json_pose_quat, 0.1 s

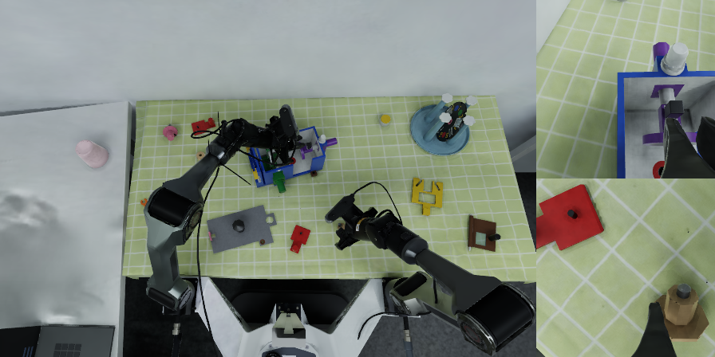R 176 -167 59, 20 20 -96, 70 -72 0, 43. L 408 -39 132, 18 -72 -67, -97 -25 1, 17. Camera -4 -1 999, 33 5 -94, 0 -100 -6
{"right": {"position": [0.176, -0.167, 0.059], "rotation": [0.053, -0.918, -0.371, -0.133], "gripper": 0.043}, "left": {"position": [0.408, -0.039, 0.132], "rotation": [0.250, 0.724, -0.558, 0.319], "gripper": 0.017}}

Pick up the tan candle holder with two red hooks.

{"right": {"position": [0.179, -0.162, 0.048], "rotation": [0.057, -0.917, -0.371, -0.134], "gripper": 0.044}}
